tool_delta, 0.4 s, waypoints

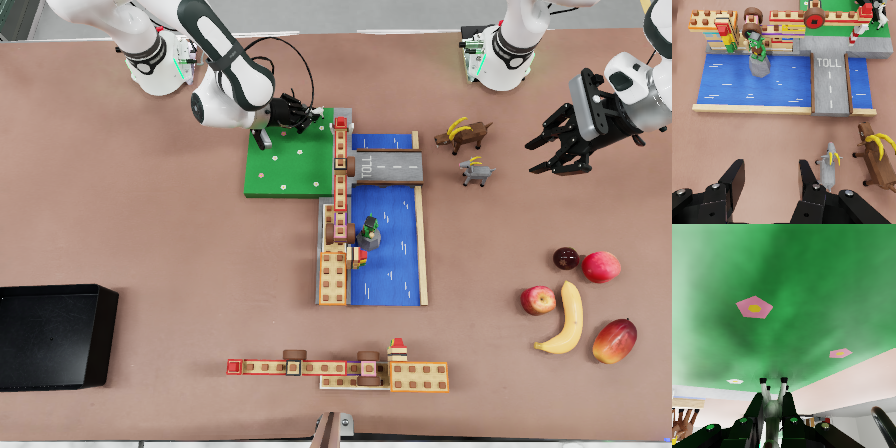R -83 984 681, 69 61 37, -47 -1 88, 18. L 382 714 388, -48 88 0, -1 0 100, 49. Camera 1047, -2 94 33, 100 2 0

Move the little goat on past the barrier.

R500499499500500500482 L500500500500500500499
